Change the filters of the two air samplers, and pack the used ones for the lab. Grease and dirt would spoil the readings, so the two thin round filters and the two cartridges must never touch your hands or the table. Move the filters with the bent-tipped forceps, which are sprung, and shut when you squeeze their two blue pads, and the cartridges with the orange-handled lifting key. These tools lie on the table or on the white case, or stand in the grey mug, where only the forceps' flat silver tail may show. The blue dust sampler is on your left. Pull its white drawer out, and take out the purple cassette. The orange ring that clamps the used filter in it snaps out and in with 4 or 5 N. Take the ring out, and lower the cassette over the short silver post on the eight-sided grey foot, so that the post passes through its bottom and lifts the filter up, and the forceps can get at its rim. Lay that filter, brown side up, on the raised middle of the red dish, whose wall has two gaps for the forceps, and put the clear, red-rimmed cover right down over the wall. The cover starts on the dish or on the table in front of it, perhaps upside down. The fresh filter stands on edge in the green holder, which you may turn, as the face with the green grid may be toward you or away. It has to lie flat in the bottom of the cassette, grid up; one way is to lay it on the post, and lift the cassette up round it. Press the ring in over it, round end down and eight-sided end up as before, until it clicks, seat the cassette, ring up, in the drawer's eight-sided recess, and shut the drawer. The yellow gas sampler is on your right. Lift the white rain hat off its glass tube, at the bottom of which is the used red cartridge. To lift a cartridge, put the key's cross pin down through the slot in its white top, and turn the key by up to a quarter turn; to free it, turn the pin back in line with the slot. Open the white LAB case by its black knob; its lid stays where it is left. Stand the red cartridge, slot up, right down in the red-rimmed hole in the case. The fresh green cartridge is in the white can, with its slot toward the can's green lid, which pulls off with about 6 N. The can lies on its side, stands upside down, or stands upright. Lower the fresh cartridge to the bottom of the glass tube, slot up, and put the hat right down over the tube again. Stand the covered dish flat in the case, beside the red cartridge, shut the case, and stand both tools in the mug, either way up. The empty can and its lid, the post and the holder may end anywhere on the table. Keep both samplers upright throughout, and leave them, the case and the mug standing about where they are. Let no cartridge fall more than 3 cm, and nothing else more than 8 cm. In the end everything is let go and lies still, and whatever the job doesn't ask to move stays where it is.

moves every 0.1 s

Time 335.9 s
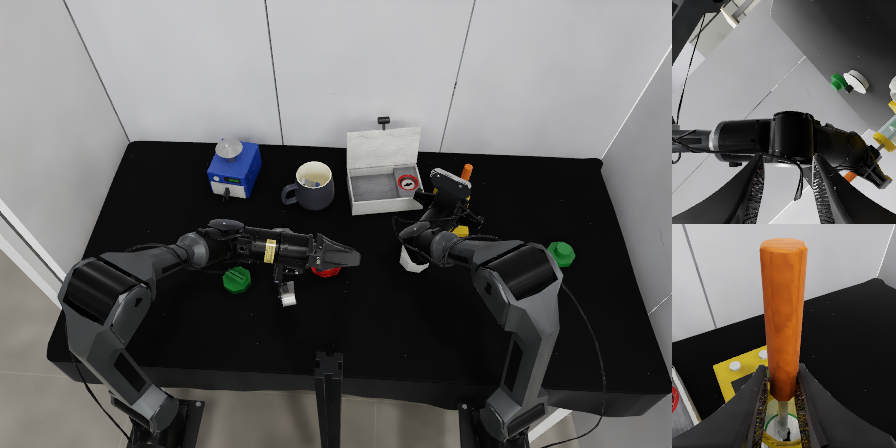C555 R566712420552530580583502445016 L509697366598519494491570570030

R503508497
R503509497
R503510497
R503507497
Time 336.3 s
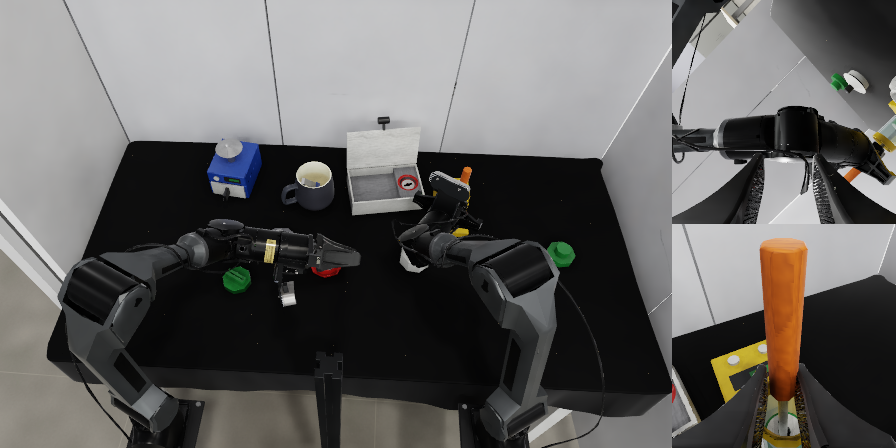C555 R566715420552530580583502445016 L509697366598519494491570570030

R503505497
R503503497
R503503497
R503502497
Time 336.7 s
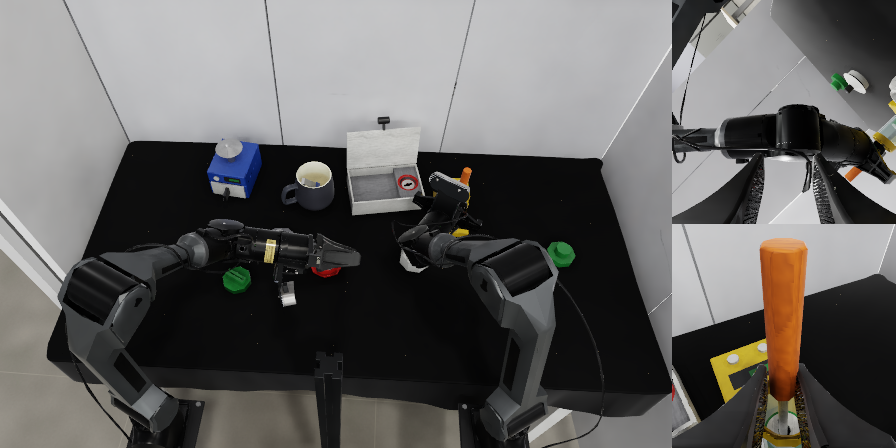C555 R566715420552529580583502445016 L509697366598519494491570570030

R503502497
R503502497
R502501498
R502501499
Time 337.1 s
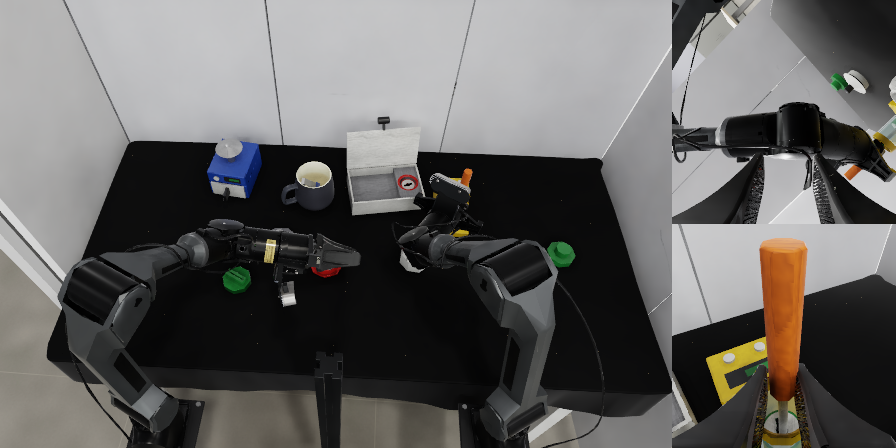C555 R566715419553529580583501444016 L509697366598519494491570570030

hold
hold
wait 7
R499500500500494501490
R499500500500488500490
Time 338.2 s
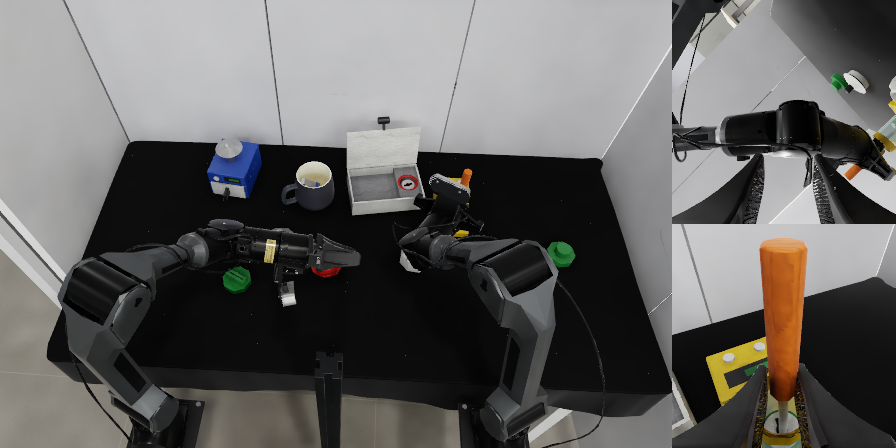C555 R566715419553528580584500445016 L509697366598519494491570570030

R499501500499483501490
R498501501499481501490
R498501501499480501490
R498501500499480501490
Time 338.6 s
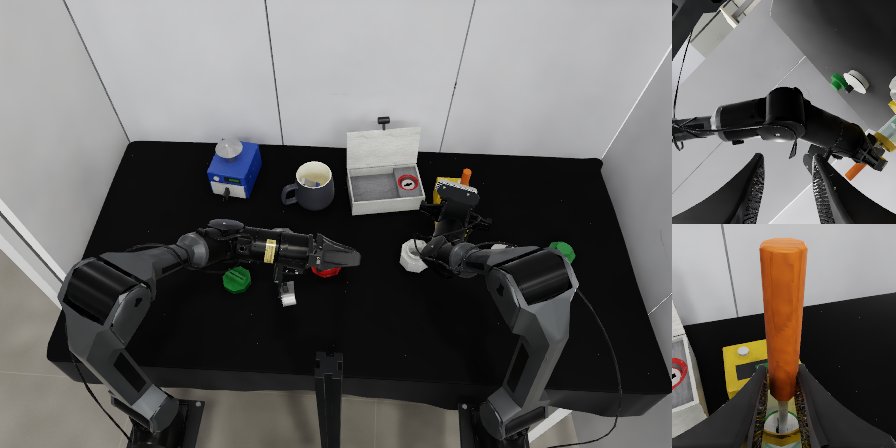C555 R566715420533528590594499466016 L509697366598519494491570570030

R498501500499480502490
R498501500499481501490
R498501499499481501490
R498501499498481501490
